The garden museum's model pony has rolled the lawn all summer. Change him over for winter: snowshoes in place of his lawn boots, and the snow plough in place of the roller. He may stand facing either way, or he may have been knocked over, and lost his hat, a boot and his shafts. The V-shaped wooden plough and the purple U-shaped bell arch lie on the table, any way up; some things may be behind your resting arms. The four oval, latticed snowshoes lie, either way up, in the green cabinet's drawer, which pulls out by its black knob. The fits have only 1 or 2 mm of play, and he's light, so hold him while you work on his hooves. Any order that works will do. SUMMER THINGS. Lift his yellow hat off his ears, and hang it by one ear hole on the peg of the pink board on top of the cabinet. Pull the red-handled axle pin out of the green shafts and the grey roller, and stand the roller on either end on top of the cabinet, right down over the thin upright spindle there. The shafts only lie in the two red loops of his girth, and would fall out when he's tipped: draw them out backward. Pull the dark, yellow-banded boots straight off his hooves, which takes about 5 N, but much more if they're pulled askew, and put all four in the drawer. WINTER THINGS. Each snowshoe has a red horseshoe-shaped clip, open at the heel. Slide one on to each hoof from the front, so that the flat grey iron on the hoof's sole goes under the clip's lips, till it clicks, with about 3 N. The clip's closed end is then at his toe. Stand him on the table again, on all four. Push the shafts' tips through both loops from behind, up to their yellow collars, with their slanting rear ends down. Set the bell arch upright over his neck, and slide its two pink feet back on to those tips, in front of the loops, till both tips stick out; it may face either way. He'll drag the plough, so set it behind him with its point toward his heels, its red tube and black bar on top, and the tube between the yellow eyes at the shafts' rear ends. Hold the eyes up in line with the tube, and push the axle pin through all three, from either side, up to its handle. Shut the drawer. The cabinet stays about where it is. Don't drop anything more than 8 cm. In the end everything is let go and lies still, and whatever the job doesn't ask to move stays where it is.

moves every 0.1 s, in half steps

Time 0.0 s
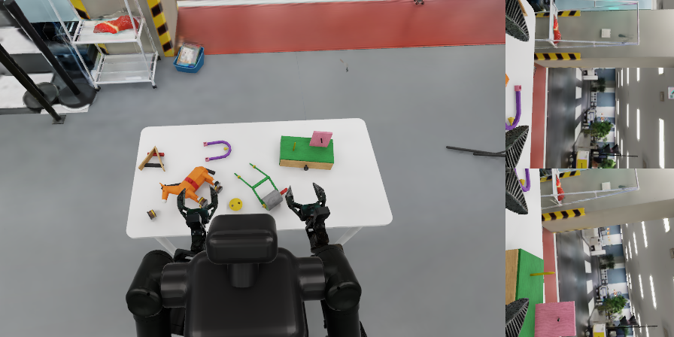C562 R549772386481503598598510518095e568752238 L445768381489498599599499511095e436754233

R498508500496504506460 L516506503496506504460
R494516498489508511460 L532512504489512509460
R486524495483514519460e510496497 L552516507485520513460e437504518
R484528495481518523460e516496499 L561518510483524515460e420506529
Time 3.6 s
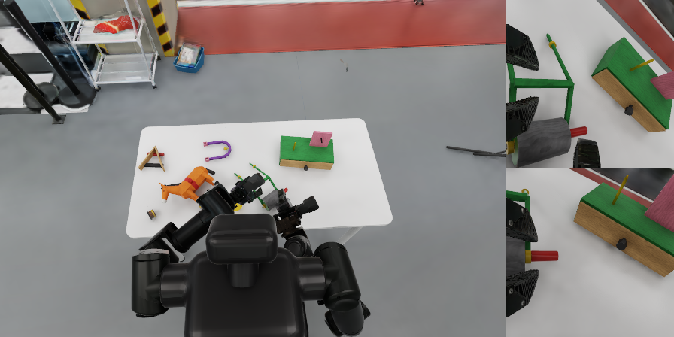C562 R537804381508569572549561437036e572759258 L506793389540571558559529425034e424758303

hold
hold
hold
hold
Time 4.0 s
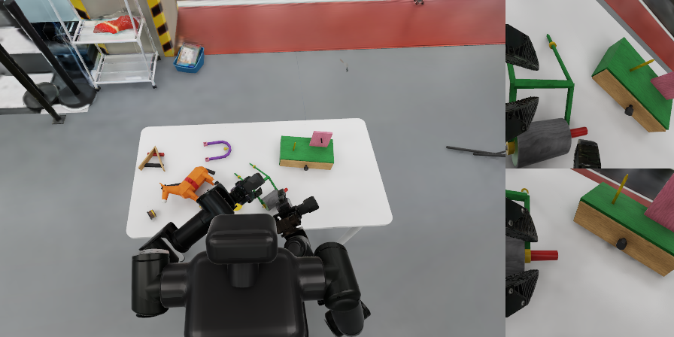C562 R537804381508569572549561437036e572759259 L506793389540571558559529425034e424758303

hold
R501510510 L505510508
R501520520 L509522517
R502524526 L511528521500500502500
R502522526e508504531 L511526519
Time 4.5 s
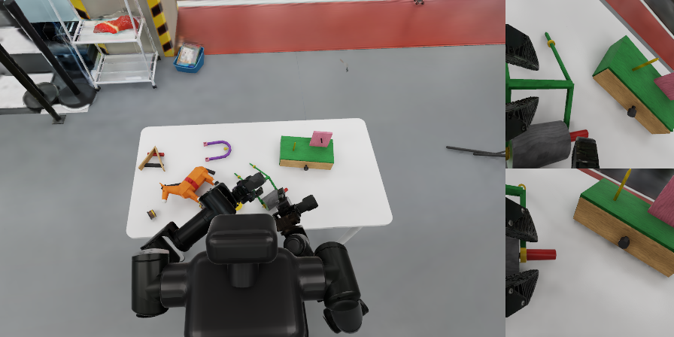C562 R537808385508569572548560437036e572760261 L508797392540571558559529425034e425758304

R503518522e514502531 L511520517
R501512516 L507514510
R499510512 L505510510
R501510512 L507510510
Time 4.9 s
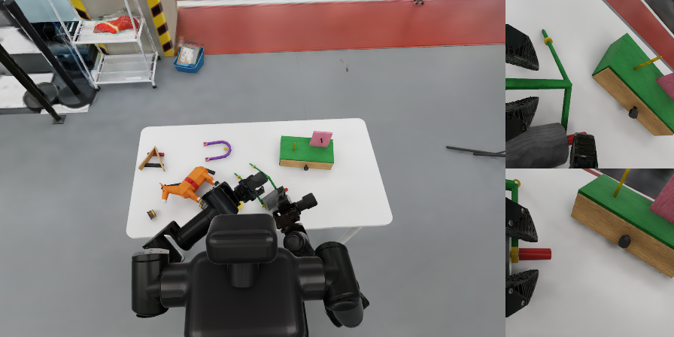C562 R538811388508569572549560437036e573761265 L509800394540571558559529425034e427757305

R499508512 L505512510
R499508512 L505510508e497492514
R499506508e511498517 L505506508e495492516
R499504508e515498517 L501504510
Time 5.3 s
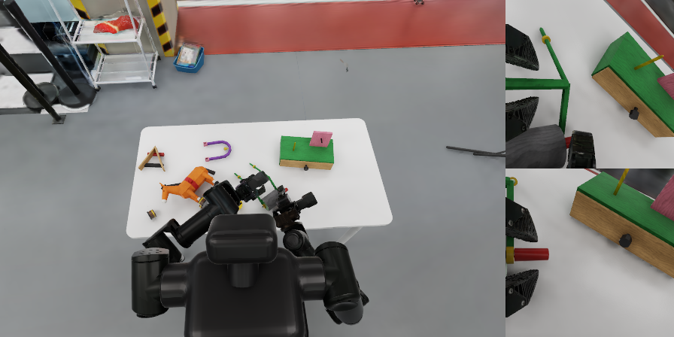C562 R538812389508569572548561437036e574761267 L510801395540571558559529425034e426757307

R499504508 L502506506
R500504504 L502506502
L502502502
R500498502500500500465 L504500502500500500466
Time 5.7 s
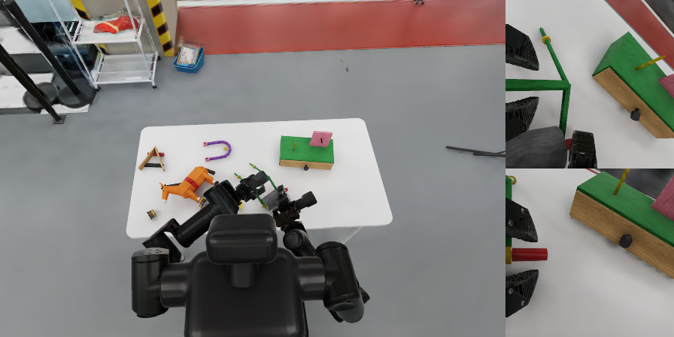C562 R538813390508569572549560437032e575761269 L510802396539571558559529425030e427756307

R500498502500500500465 L504500502500500500466
R500498500500500500474 L502500500500500500475
R498500500500500500485 L498502502502498500487
R500500500500500500485 L500500500502500500487
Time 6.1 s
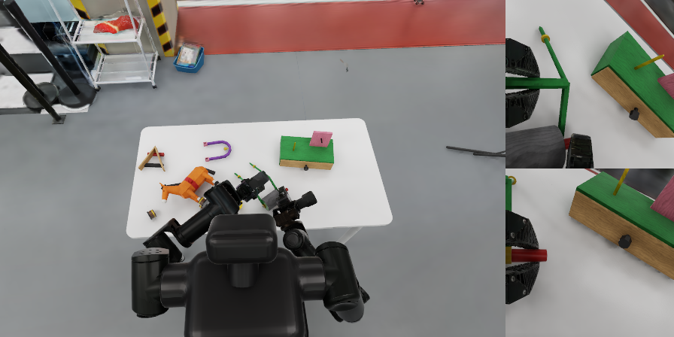C562 R538813390508569572549560437017e575761269 L511802396540571559559530425014e427756307

R498500500500500500485 L498500500500500500487
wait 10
R504500502
R506500504
R513500509
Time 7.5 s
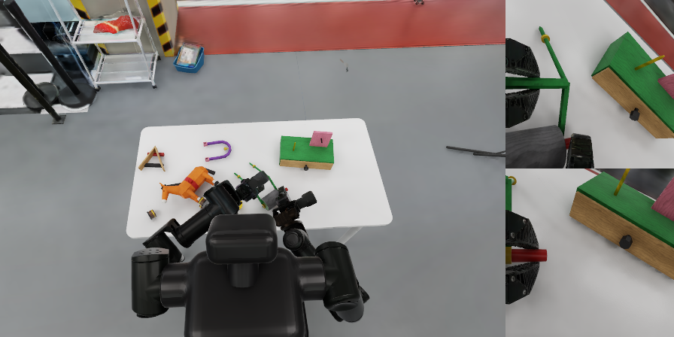C562 R538813390508569572549561437017e575761269 L510802396539571559559530425014e427756307

R519500513
R533500522
R538500526
R548500531
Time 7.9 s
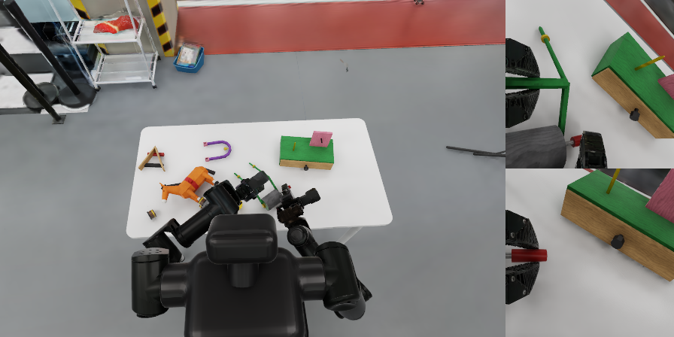C562 R542813394507569572549561437017e577760271 L510802396539571559559529425014e427756307

R550498535
R556496538
R556496538
R556496538
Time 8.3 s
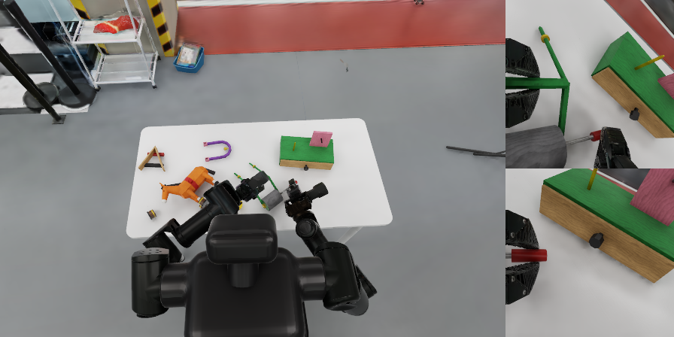C562 R551813401507569572549560437017e581759276 L511802396540571559559529425014e427756307

R554498537
R550496535
R546496531
R531496520
